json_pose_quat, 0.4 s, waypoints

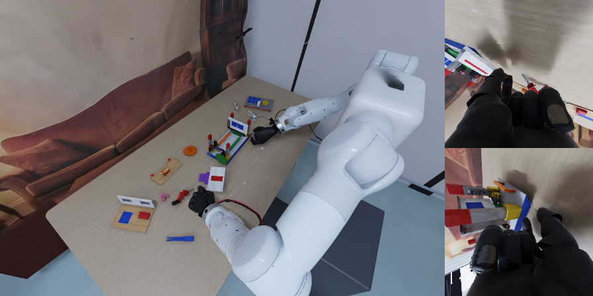R 400 -161 23, 42 -21 -88, -46 -89 -1, 26, tips 8 -131 189, 6 -165 191, -6 -136 119, 4 -135 105, 26 -135 103. L 387 286 61, 21 -89 -40, 94 30 -16, 11, tips 23 141 186, 22 164 183, -2 143 106, 14 142 90, 40 133 86. Camera 75 610 843, 39 -54 -75, -81 -59 0
{"right": {"position": [0.400, -0.161, 0.023], "rotation": [0.054, 0.942, -0.229, 0.238], "gripper": 0.026, "thumb": [0.008, -0.131, 0.189], "index": [0.006, -0.165, 0.191], "middle": [-0.006, -0.136, 0.119], "ring": [0.004, -0.135, 0.105], "little": [0.026, -0.135, 0.103]}, "left": {"position": [0.387, 0.286, 0.061], "rotation": [0.398, 0.460, 0.700, -0.374], "gripper": 0.011, "thumb": [0.023, 0.141, 0.186], "index": [0.022, 0.164, 0.183], "middle": [-0.002, 0.143, 0.106], "ring": [0.014, 0.142, 0.090], "little": [0.040, 0.133, 0.086]}}

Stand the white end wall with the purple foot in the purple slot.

{"right": {"position": [0.377, -0.124, 0.149], "rotation": [-0.162, 0.921, -0.194, 0.295], "gripper": 0.028, "index": [0.007, -0.164, 0.190]}, "left": {"position": [0.394, 0.162, 0.140], "rotation": [0.493, 0.291, 0.665, -0.480], "gripper": 0.000, "thumb": [0.023, 0.142, 0.186], "little": [0.039, 0.133, 0.086]}}
